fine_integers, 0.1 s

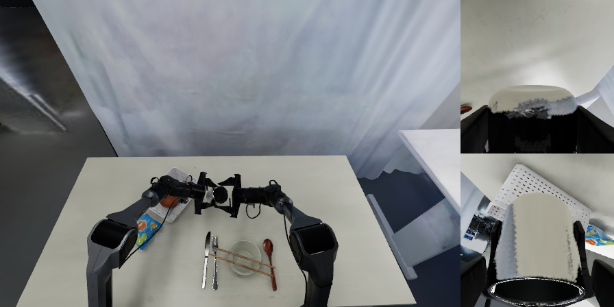R 410 -34 156, 29 84 -47, -93 12 -35, 83. L 426 -8 125, 17 -74 -65, 92 -11 37, 66. Camera -68 -34 955, 66 -4 -75, -3 -100 3
40952,-3362,15645,-15380,14217,5097,8341,42631,-845,12506,18506,13869,-4361,6606

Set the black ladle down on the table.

40989,-3328,15636,-15378,14155,5025,7664,42631,-844,12499,18507,13870,-4361,5952
